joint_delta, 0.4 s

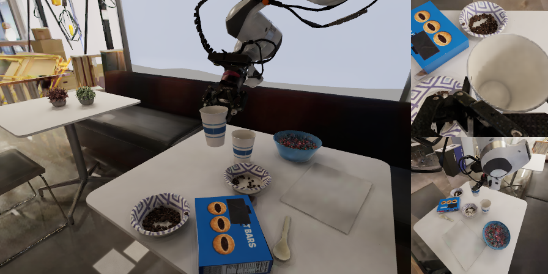R joints -18 46 -1 -76 45 101 53, 694 -51 203, 2 71 -70, 100 -1 1, 82. Camera 331 519 444, 53 -74 -42, -82 -57 -1

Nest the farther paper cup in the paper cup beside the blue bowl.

R456481478509469438481501
